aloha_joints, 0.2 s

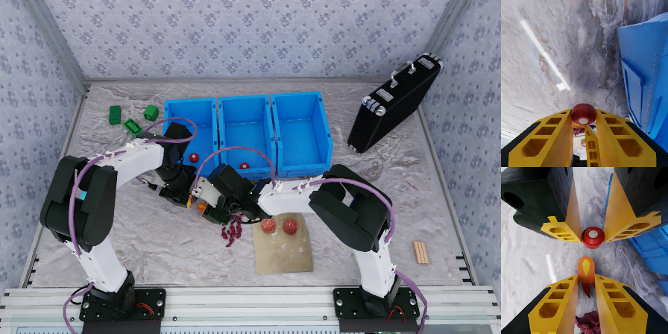R joints 56 114 65 -1 -8 -10, 247 111 32, 22 60 -77, 94 -35 -1, 21. L joints -21 101 62 -48 12 -89, 278 166 42, -4 -21 -98, 93 -35 4, 29. Camera -164 -2 934, 52 0 -86, -1 -100 0
[-0.373, 1.761, 1.083, -0.845, 0.207, -1.560, 0.31, 0.984, 1.997, 1.128, -0.014, -0.146, -0.172, 0.22]

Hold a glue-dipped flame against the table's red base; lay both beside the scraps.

[-0.373, 1.807, 1.037, -0.802, 0.157, -1.568, 0.00, 0.984, 2.034, 1.141, -0.038, -0.135, -0.181, 0.00]
